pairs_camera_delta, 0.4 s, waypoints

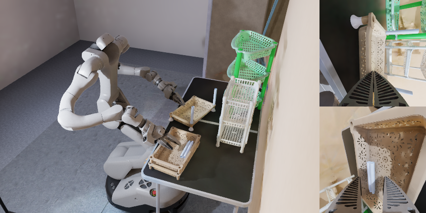R 88 231 1698, 76 55 35, -61 43 66, 63. L 174 -19 2144, 69 65 -30, 29 -64 -71, 0. Camera 1253, 0 -83 -56

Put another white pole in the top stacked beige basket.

R: position x=+0 y=+1 z=-1 rotation rx=-0.1 ry=-0.1 rz=+0.4 grip=+1 | L: position x=+4 y=-14 z=-10 rotation rx=+0.9 ry=-0.8 rz=+0.1
